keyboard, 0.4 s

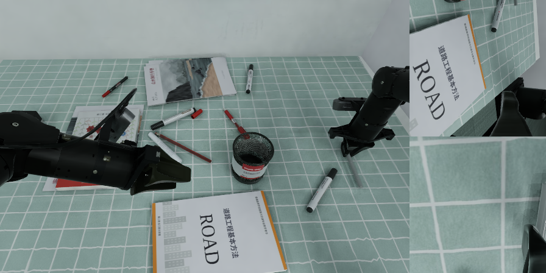R 373 539 382, -1 100 -2, 100 1 -3, 10. L -44 357 201, 83 54 11, 55 -82 -17, 40. Camera 559, 0 78 62, 100 0 0

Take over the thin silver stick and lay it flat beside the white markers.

R> f11 x10
